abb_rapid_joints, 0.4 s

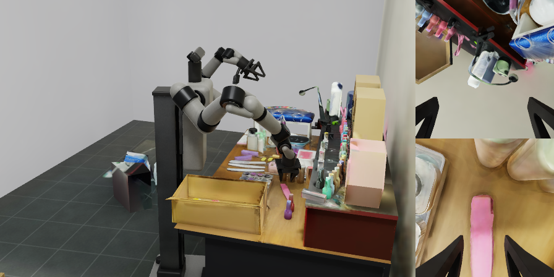R joints 42 148 52 -125 59 13 -41, 451 -160 47, -3 25 -97, 99 16 1, 41. L joints 43 70 127 -142 28 -36 -89, 322 253 409, 79 2 -61, -33 85 -41, 89. Torso joints 640. Base. Camera 309 -1974 890, -10 93 -34, 99 11 0
T_ROB_R: MoveAbsJ [41.5,148.3,52.0,-125.3,59.4,13.1,-41.1], vmax, fine, tool0;
T_ROB_R: g_MoveTo 41.4;
T_ROB_L: MoveAbsJ [42.7,70.2,127.0,-141.9,28.4,-35.8,-89.2], vmax, fine, tool0;
T_ROB_L: g_MoveTo 89.5;
Set_torso [640.0];
Set_base [0.0,0.0,0.0];

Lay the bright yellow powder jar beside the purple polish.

T_ROB_R: MoveAbsJ [22.7,136.6,44.3,-137.5,59.0,16.1,-49.6], vmax, fine, tool0;
T_ROB_R: g_MoveTo 50.0;
T_ROB_L: g_MoveTo 89.3;
Set_base [0.0,0.0,0.1];
